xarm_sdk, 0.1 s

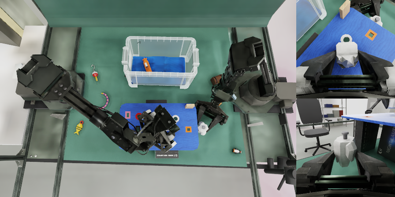R -181 -192 76, -86 50 8, 50 87 -1, 41. L -182 -40 179, 44 -56 -70, -78 -63 1, 42. Camera -302 24 873, 30 2 -95, 2 -100 -1
right.set_servo_cartesian([-181.3, -191.8, 75.5, -5.4, -85.2, -24.5])
right.set_gripper_position(473)
left.set_servo_cartesian([-182.5, -39.8, 178.9, 178.8, -45.7, -50.4])
left.set_gripper_position(476)

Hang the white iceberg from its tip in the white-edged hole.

right.set_servo_cartesian([-172.3, -156.2, 79.4, 4.9, -84.5, -38.8])
right.set_gripper_position(0)
left.set_servo_cartesian([-182.0, -38.7, 177.0, 179.0, -45.7, -50.5])
left.set_gripper_position(0)
